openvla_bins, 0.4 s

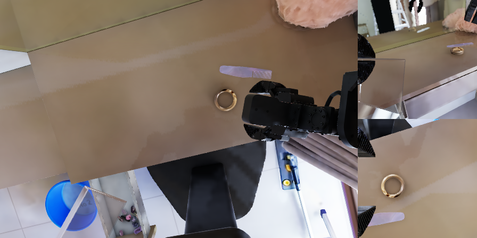R 167 -22 709, -33 -12 94, 15 -99 -7, 71. L -191 296 729, 23 -92 33, -12 31 94, 3. Camera 855, -8 15 -99

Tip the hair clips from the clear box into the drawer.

128 128 128 128 128 128 174 123 105 126 127 185 111 0
